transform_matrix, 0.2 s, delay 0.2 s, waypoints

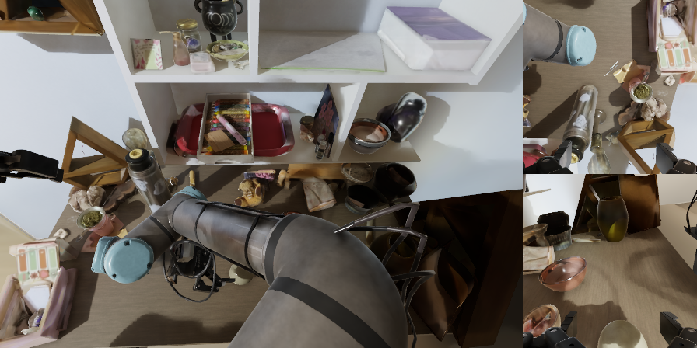R 335 42 90, 8 -87 -49, -99 -2 -14, 87. L 374 369 423, 45 0 -89, 0 100 1, 87. Camera 81 -3 765, 64 -5 -76, -5 -100 3
right matrix: -0.115 -0.990 0.085 0.335 -0.494 -0.017 -0.869 0.042 0.862 -0.142 -0.487 0.090; gripper: 0.087
left matrix: -0.892 0.001 0.452 0.374 0.004 1.000 0.005 0.369 -0.452 0.006 -0.892 0.423; gripper: 0.087

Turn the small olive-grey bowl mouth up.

right matrix: 0.109 -0.964 0.244 0.320 -0.386 -0.267 -0.883 0.084 0.916 0.002 -0.401 0.058
left gripper: 0.088
